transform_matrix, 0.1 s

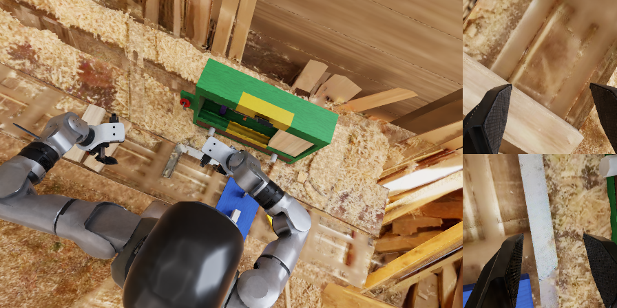R 269 29 70, 14 36 -92, 99 -6 12, 47. L 143 296 62, 10 -40 -91, -78 -60 18, 62. Camera 71 32 857, 28 -3 -96, 46 -87 16
right matrix: 0.012 0.990 0.138 0.269 0.931 -0.062 0.359 0.029 0.364 0.124 -0.923 0.070; gripper: 0.047
left matrix: 0.616 -0.781 0.103 0.143 -0.692 -0.599 -0.403 0.296 0.376 0.177 -0.909 0.062; gripper: 0.062

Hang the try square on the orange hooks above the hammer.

right matrix: -0.068 0.992 0.108 0.264 0.946 0.029 0.322 0.051 0.316 0.124 -0.941 0.060; gripper: 0.048
left matrix: 0.707 -0.696 0.130 0.144 -0.618 -0.696 -0.364 0.307 0.344 0.177 -0.922 0.067; gripper: 0.063
